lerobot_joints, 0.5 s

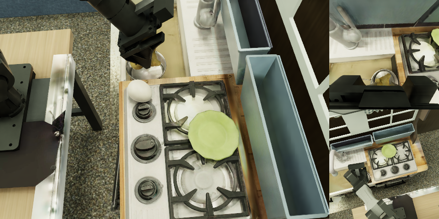R joints 28 91 38 -9 21 28, 285 106 -1, 57 -10 -82, -10 -99 5, 38. Camera 303 -299 524, 2 45 -89, 100 -8 -1
{"j1.pos": 28.2, "j2.pos": 90.5, "j3.pos": 38.3, "j4.pos": -9.0, "j5.pos": 20.8, "j6.pos": 27.6, "grip.pos": 51}

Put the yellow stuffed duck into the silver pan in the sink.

{"j1.pos": 26.7, "j2.pos": 96.1, "j3.pos": 37.4, "j4.pos": -2.3, "j5.pos": 17.5, "j6.pos": 26.5, "grip.pos": 43}
